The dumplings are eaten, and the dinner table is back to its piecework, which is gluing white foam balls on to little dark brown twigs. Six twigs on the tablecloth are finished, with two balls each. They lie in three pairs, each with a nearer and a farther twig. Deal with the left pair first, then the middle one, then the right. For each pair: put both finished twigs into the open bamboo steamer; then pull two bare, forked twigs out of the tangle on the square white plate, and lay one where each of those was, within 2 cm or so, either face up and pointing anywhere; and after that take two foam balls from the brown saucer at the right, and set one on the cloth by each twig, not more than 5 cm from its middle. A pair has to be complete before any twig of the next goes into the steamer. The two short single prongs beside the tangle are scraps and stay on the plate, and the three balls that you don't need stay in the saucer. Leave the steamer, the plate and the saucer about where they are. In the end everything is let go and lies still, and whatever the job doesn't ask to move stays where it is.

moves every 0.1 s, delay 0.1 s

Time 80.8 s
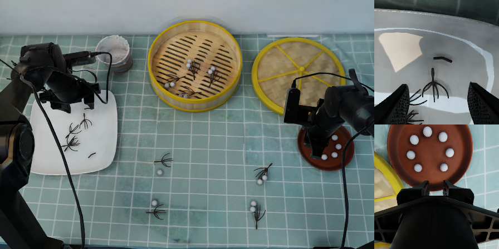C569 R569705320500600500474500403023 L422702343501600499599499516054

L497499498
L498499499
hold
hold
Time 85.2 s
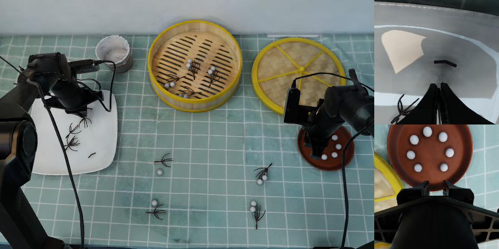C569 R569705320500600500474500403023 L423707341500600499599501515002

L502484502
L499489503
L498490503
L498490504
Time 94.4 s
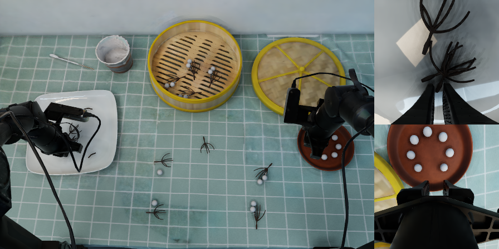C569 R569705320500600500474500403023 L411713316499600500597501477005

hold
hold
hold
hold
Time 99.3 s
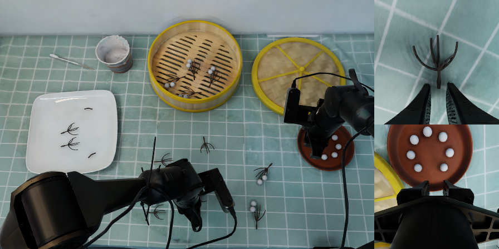C569 R569705320500600500474500403023 L492714284500600500538500407013

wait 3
R504501497 L500491500
R508503493 L499483500
R513507488 L489471505
R516510485 L480461512500499500500
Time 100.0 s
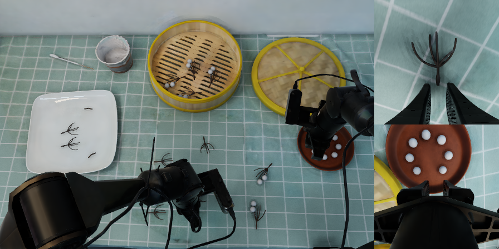C569 R570706319500600499474499403023 L491712284499600500537500407013

R512512489 L462467523501499500509
R507513495 L446476531500498501509
R502511499 L435488534500499501509
R501511500 L432494533500500501506
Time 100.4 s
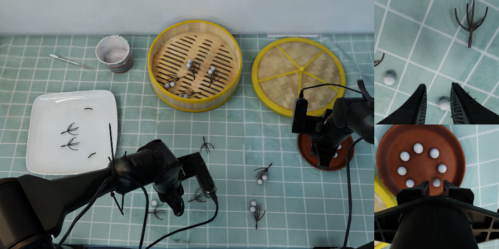C569 R574709316500600499474499403023 L479703292500600501538501408023

R501510499 L432496533500500501508
R501508498 L434496533500500500505
R500506498 L435496533500500500507
R500505498 L435496532500500500506
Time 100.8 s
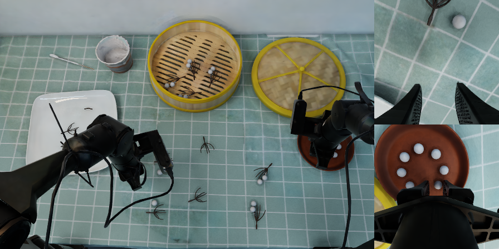C569 R574712316499600500474500403023 L456702304498600501539501408031

R500504498499500500495 L435496532500500500506
R500503497499500500495 L435497533
R500502497500500500492 L435497535500499499500
R500502498500500500492 L435497535
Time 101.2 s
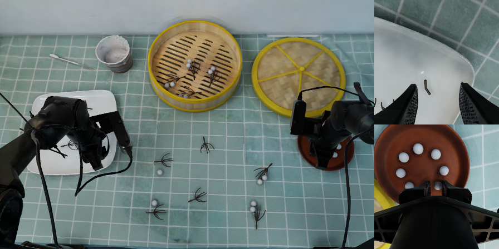C569 R574712316499600500474500403018 L434702315498600501539502408038

R500502498500500500494 L439497532
R500501498500500500495 L444497529
R500501498500500500495 L456497523
R500501499500500500495 L466497518499499499500
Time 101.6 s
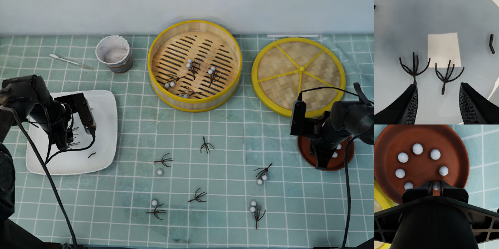C569 R574712316499600500474500403013 L414702326498600501540501408038

R500501498500500500506 L481497510
L492498504
R500491499 L498498500
R500482499 L499497500
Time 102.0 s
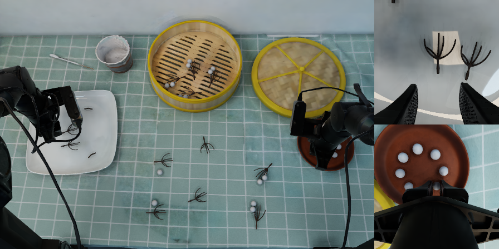C569 R574712316499600501474500403013 L407702330499600500540501408038

R494474499 L499497500
R488469502 L499497500
R490476504 L499498500
R493485504
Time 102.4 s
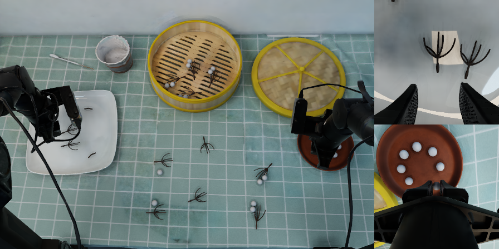C569 R572707315500600500474500403013 L407702330499600500540500408038

R497491504
R498493504
R498493505
R498493505
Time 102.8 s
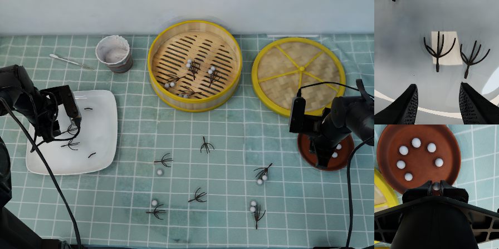C569 R571705315500600499474499403013 L407702330499600500541500409038

R499494504
R499496502
R499498501
hold
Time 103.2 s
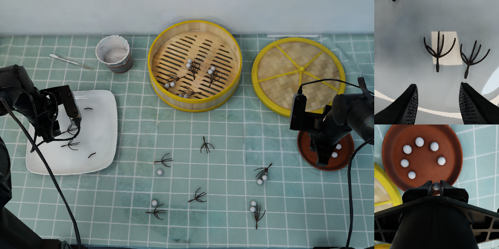C569 R571704316500600500474500404013 L407702330499600500541500409038

hold
hold
R491500501
R481500501
R464500502
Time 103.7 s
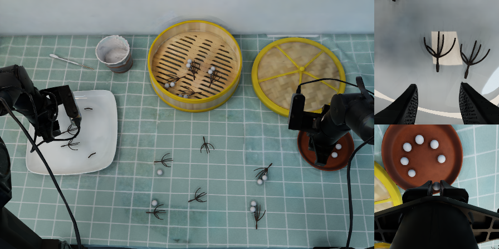C569 R569704316499600501474501403013 L407702330499600500541500409038

R452500502499500501500
R438501502
R430502502
R425503502
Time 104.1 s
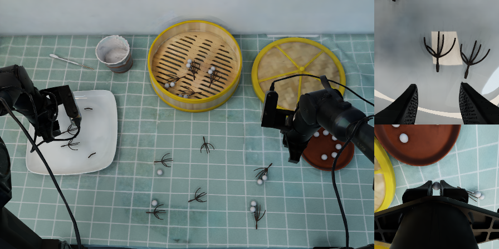C569 R552702318499600502475501403013 L407702330499600500541500409038

R424503502
R425504502
R425504502498502500500
R426506502
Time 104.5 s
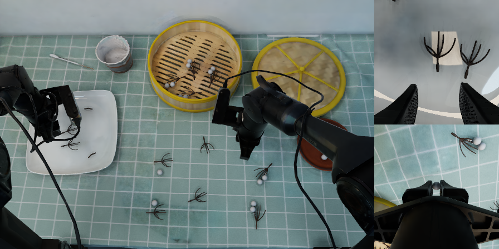C569 R525702319498600501475500403013 L407702330499600500541500409038

R427507502
R439517501
R451526500
R473530500
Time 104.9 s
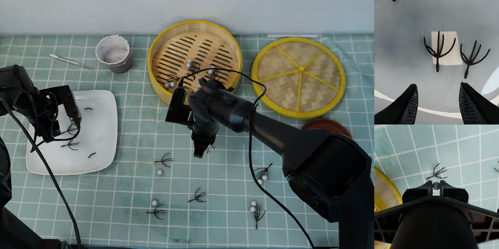C569 R501704320497600501475500403013 L407702330499600500541500409038

R489529501
R498520502
R499512503
R499507503501500501514
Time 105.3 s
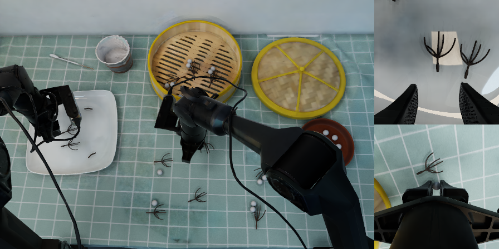C569 R496711319500600498474498403013 L407702330499600500541500409038

R500506502501499501511
R500506502501499501505
R501505501
R502504500
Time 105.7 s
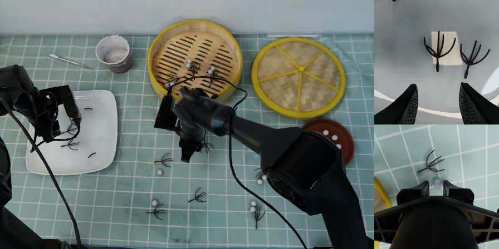C569 R496712320498600500474499403023 L407702330499600500541500409038

R502503500
R501501500
hold
hold
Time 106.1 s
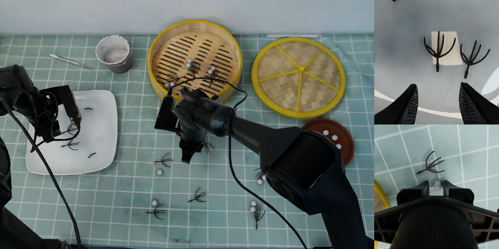C569 R496713320498600499474499403023 L407702330499600500541500409038

hold
R501494500
R501488501
R502480500
R502472501
R520470500500499500500
R537473500500498500500
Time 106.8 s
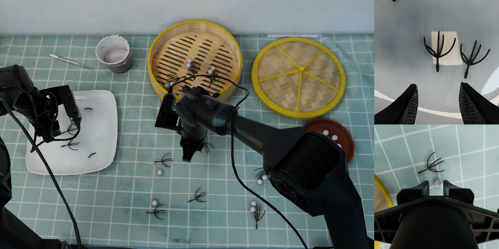C569 R497709320498600499475499403023 L407702330499600500541500409038

R559483498500496500500
R570492497500496499500
R574496497501495500500
R573497499502494501500
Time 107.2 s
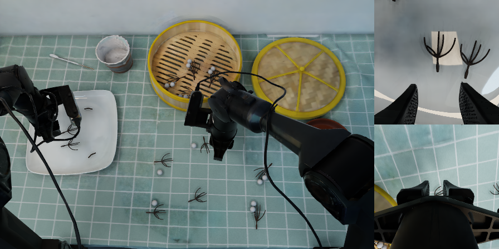C569 R517705318500600497478497402023 L407702330499600500541500409038

R574497499502494501500
R574498499502494501500
R574498499502494500500
R574499499502494500500
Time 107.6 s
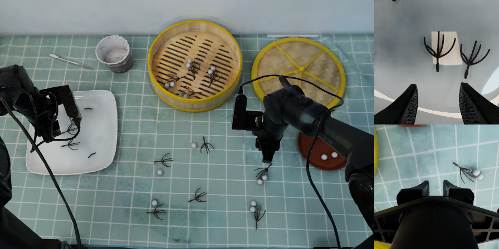C569 R543705317500600497483497401023 L407702330499600500541500409038

R569499499502494500500
R565499499502494500500
R551498499502495500500
R540498499502496500500
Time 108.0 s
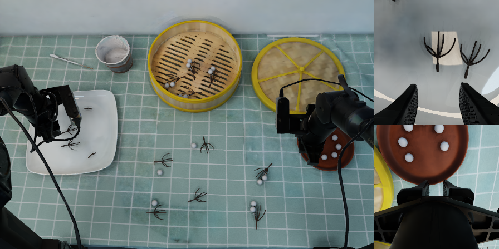C569 R567705316500600498489498401023 L407702330499600500541500409038

R522497500501497501500
R509497500
R501497501
R498497501
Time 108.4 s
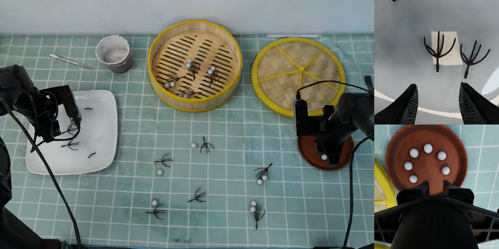C569 R575706316499600498492498400023 L407702330499600500541500409038

R498497501
R499497501
R499497501
R499497501
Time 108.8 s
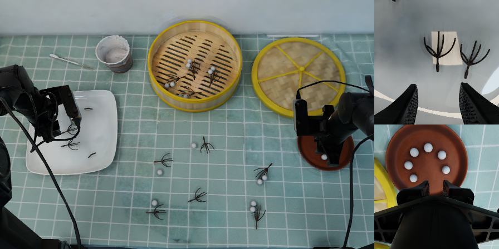C569 R575705316499600499492499400023 L407702330499600500541500409038

R500498501
hold
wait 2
R504501497
R508502493
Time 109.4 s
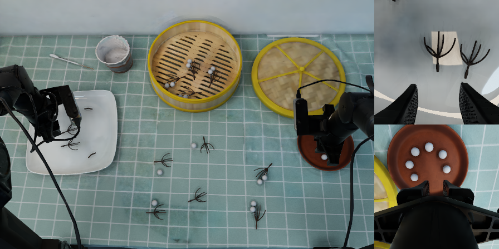C569 R575705316499600500492499400023 L407702330499600500541500409038

R512507487
R515512482
R511516486
R507517491
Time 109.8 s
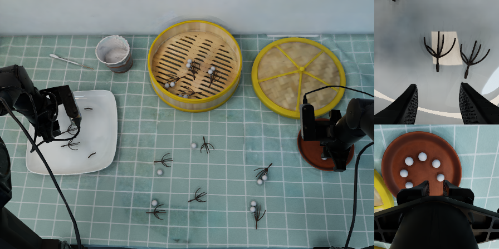C569 R578707313499600499492499400023 L407702330499600500541500409038

R502515496
R501515496
R500514495
R500512495
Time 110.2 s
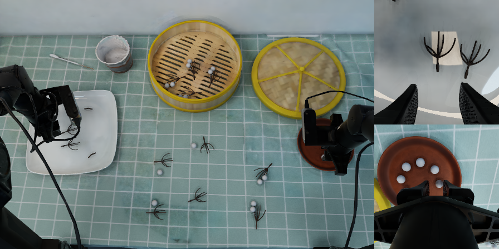C569 R580710312499600501492501400023 L407702330499600500541500409038

R499510495
R499509495
R499508494498500499495
R499507494498500499495
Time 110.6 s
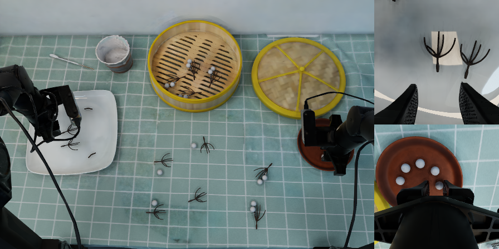C569 R580711313499600501492501400022 L407702330499600500541500409038

R499507494498500500492
R499506495498500500492
R499506495498499500493
R499505495498499500495
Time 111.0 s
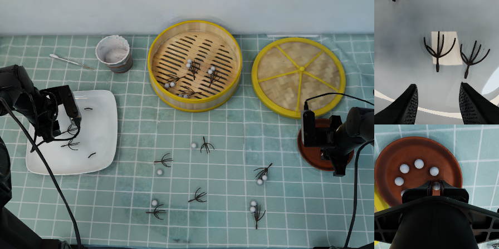C569 R580711312499600502491501400013 L407702330499600500541500409038

R499505495498500500495
R500504496498500500495
R500504496498500500506
R500495496
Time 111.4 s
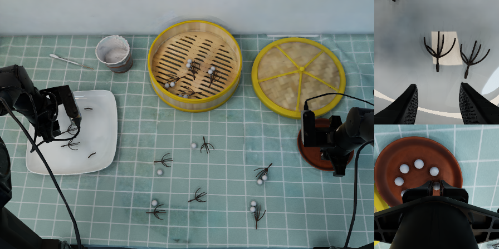C569 R580711312499600502491502400013 L407702330499600500541500409038

R499485496
R494477495
R489470495
R491474501
